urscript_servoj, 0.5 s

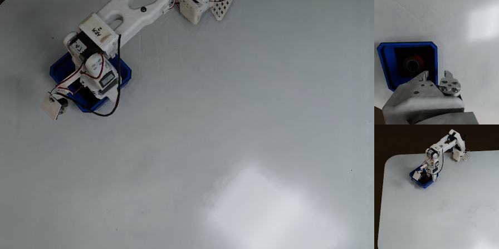R joints 49 25 -26 89 89, 169 -179 65, 3 -5 -100, 79 61 -1, 29. Camera 350 -40 688, -18 -1 -98, 7 100 -3
servoj([0.8471, 0.4307, -0.4596, 1.5515, 1.5476])
rq_move(190)

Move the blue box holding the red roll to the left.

servoj([0.8380, 0.4043, -0.4143, 1.5231, 1.5513])
rq_move(192)
